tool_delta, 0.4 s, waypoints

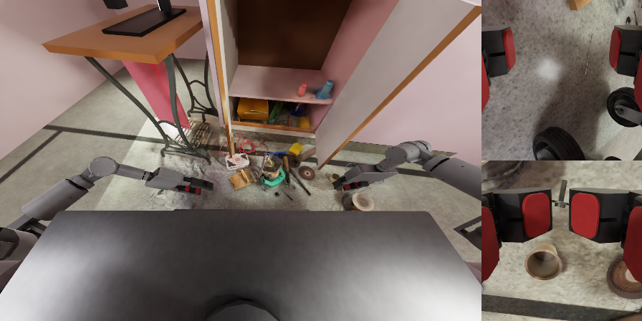R 652 842 322, 1 100 5, -100 1 1, 3. L -222 774 288, 69 73 6, 73 -68 -6, 106. Base. Camera 931, 0 84 54, 100 0 0

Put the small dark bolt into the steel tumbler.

R500500500500500500497 L500500500500500500500 B515490500
